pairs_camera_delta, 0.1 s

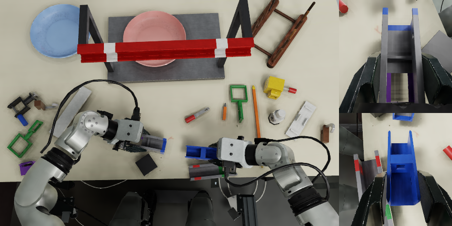R 110 105 759, -75 7 65, 11 -97 23, 31. L -66 78 793, 75 34 57, -21 94 -28, 38. Camera 830, 0 -28 -96

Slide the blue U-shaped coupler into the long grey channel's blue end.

R: position x=-36 y=-3 z=+21 rotation rx=-0.6 ry=-9.1 rz=+7.2 grip=-31 | L: position x=+0 y=-1 z=-1 rotation rx=+0.2 ry=+0.3 rz=+0.1 grip=-38
